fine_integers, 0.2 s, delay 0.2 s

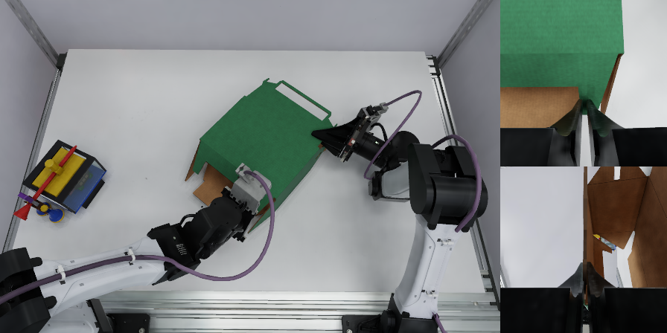R 428 -170 118, 53 85 3, -10 9 -99, 3. L 246 -5 95, 66 -54 -53, -64 -77 -1, 0. Camera 1 -7 860, 42 0 -91, 1 -100 0
42816,-16974,11796,-14616,5261,-3324,284,24628,-470,9461,23460,-8602,13095,0

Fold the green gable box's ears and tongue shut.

42885,-16973,11624,-14681,5386,-3309,0,28269,-3683,8075,23281,-8315,13302,0
